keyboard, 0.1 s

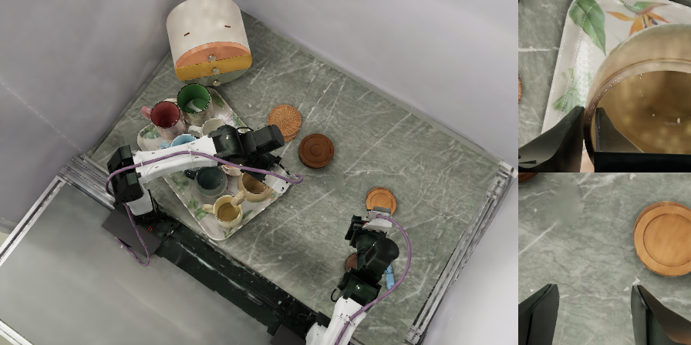R 282 1250 214, 13 42 90, 99 -1 -14, 42. L 21 1254 351, 48 87 -13, -56 19 -80, 6. Camera 1439, 0 96 26, 100 0 0

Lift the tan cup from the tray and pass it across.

R> a8 w2 q1 L> w3 q4 x6
